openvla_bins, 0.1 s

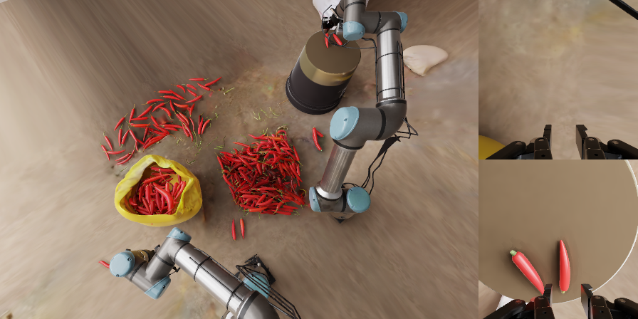R 446 -625 1176, 4 -3 100, -99 -10 3, 37. L -372 431 1064, 0 32 95, -73 65 -22, 32. Camera 1328, 0 -31 -95

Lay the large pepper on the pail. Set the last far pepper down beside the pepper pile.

128 128 128 128 128 128 109 113 129 130 128 127 124 92
